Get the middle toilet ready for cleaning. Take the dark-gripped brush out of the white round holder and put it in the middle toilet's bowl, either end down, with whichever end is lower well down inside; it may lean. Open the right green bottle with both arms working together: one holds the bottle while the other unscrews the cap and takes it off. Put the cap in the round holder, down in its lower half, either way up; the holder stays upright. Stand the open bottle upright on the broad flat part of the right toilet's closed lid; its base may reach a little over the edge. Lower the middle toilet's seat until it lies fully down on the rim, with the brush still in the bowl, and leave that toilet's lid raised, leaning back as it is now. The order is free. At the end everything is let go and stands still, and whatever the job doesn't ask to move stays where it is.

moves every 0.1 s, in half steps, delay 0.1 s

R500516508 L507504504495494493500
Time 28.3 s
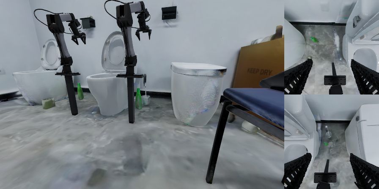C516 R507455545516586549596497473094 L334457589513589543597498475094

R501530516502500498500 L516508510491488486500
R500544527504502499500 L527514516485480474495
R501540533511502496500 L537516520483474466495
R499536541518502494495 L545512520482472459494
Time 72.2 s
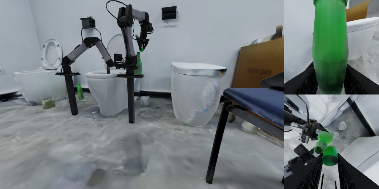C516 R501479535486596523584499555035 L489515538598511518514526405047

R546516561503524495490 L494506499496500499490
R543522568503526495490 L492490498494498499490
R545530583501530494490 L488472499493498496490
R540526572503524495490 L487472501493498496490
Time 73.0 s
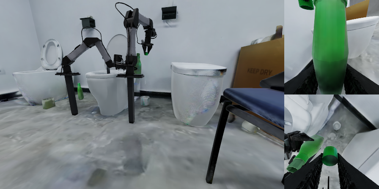C516 R511487552489597523593502536035 L487517538597514518514523404047

R530538572504524493490 L475386511485494483490
R529542574506526493490 L470386518485492484490
R527554582504528493490 L459394520485492486490
R524544571504522493490 L465414521488492489490
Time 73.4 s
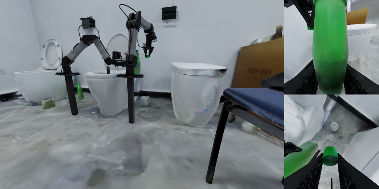C516 R514492559491597523596502528035 L486509538598511518516519403047

R521550566506522493490 L461422530488492491490
R519556563506524491490 L453428537487492493490
R516572567506526493490 L444428541487492493490
R509568551501520494490 L456430533489494494490
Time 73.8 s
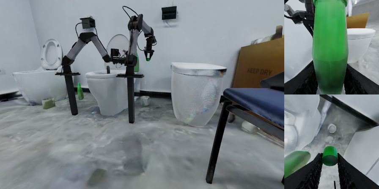C516 R516501568494597524598501518035 L481502541598509520519514403047

R504582540499520496490 L457426530490496492490
R501588535501520496490 L453428527490498492490
R498600538501522496490 L443434527489498494490
R499584533499518496490 L453442520489500494490
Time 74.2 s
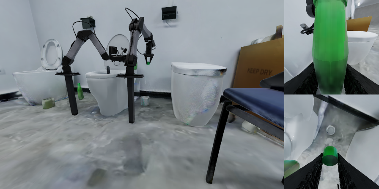C516 R517509572496597524599501512035 L477497546597507523522511403046

R499584535501518494490 L454438523489500494490
R498586536501520494490 L450438522489500494490
R494600536501520494490 L444436523489500494490
R496586528501518496490 L453444519491500496490
